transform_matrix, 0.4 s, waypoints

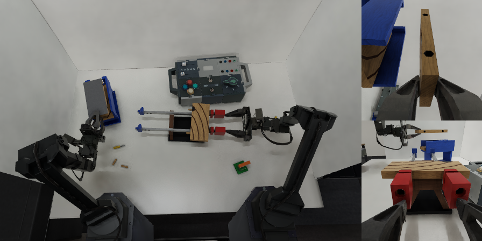R 353 -179 93, 8 100 0, 100 -8 1, 66. L 373 350 191, 100 -10 1, -1 0 100, 16. Camera -20 32 1017, 39 -1 -92, -4 -100 -1
right matrix: -0.006 0.997 0.083 0.353 0.002 -0.083 0.997 -0.179 1.000 0.006 -0.002 0.093; gripper: 0.066
left matrix: 0.095 -0.009 0.995 0.373 0.995 0.002 -0.095 0.350 -0.001 1.000 0.009 0.191; gripper: 0.016

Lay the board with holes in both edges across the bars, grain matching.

right matrix: -0.006 0.997 0.083 0.353 0.002 -0.083 0.997 -0.180 1.000 0.006 -0.002 0.094; gripper: 0.067
left matrix: 0.061 -0.072 0.996 0.370 0.693 -0.714 -0.094 0.349 0.718 0.696 0.006 0.203; gripper: 0.000
